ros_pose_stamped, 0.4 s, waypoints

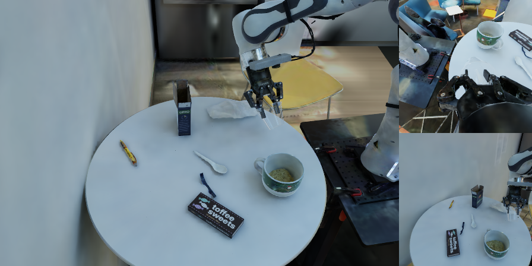R 428 -105 97, -18 68 -71, 97 23 -3, 51. Camera 847 787 922, -14 -71 -69, -98 18 1
pose: {position: {x: 0.4279, y: -0.1050, z: 0.0973}, orientation: {x: -0.578, y: -0.723, z: -0.223, w: 0.305}}
gripper: {position: 0.0505}

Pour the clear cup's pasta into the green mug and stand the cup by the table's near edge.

pose: {position: {x: 0.4068, y: -0.0899, z: 0.0652}, orientation: {x: -0.593, y: -0.775, z: -0.134, w: 0.173}}
gripper: {position: 0.0507}
